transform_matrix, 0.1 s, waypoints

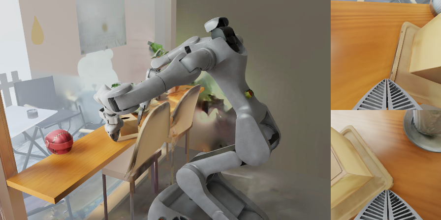R 565 -69 21, 15 31 -94, 45 -87 -22, 0. L 514 192 21, 32 -35 -88, -15 -94 32, 0. Base. Camera -551 1203 728, 54 -77 -34, -82 -58 0
right matrix: 0.881 0.449 0.146 0.565 0.389 -0.866 0.315 -0.069 0.268 -0.220 -0.938 0.021; gripper: 0.000
left matrix: 0.935 -0.151 0.321 0.514 -0.032 -0.937 -0.349 0.192 0.353 0.316 -0.881 0.021; gripper: 0.000
base: 0.000 0.000 0.000

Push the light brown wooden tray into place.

right matrix: 0.879 0.457 0.139 0.568 0.397 -0.861 0.318 -0.068 0.265 -0.224 -0.938 0.022
left matrix: 0.935 -0.158 0.318 0.511 -0.039 -0.936 -0.349 0.193 0.353 0.314 -0.881 0.022
base: 0.000 0.000 -0.001
